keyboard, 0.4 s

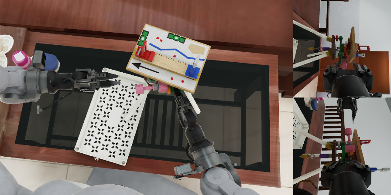R 85 913 298, -36 0 93, 1 -100 0, 10. L -89 888 320, 100 2 4, 2 -100 3, 50. Camera 1193, 0 96 29, 100 0 0

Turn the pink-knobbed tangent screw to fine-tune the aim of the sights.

R> x10 L> d28 s17 k5 q3
